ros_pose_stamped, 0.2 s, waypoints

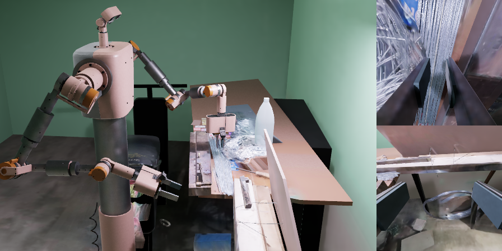R 373 -416 112, 94 -1 -35, -1 -100 -1, 78. L 527 117 89, 0 -1 -100, -95 -30 1, 18. Camera 556 -1779 884, -9 93 -34, 99 10 0
right_pose: {position: {x: 0.3730, y: -0.4156, z: 0.1115}, orientation: {x: -0.822, y: 0.008, z: -0.569, w: 0.001}}
right_gripper: {position: 0.0780}
left_pose: {position: {x: 0.5271, y: 0.1172, z: 0.0887}, orientation: {x: 0.808, y: -0.590, z: 0.002, w: 0.007}}
left_gripper: {position: 0.0181}

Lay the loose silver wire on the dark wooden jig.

right_pose: {position: {x: 0.3730, y: -0.4155, z: 0.1115}, orientation: {x: -0.822, y: 0.008, z: -0.569, w: 0.001}}
left_pose: {position: {x: 0.5408, y: 0.0872, z: 0.0745}, orientation: {x: 0.769, y: -0.639, z: 0.000, w: 0.003}}
left_gripper: {position: 0.0164}
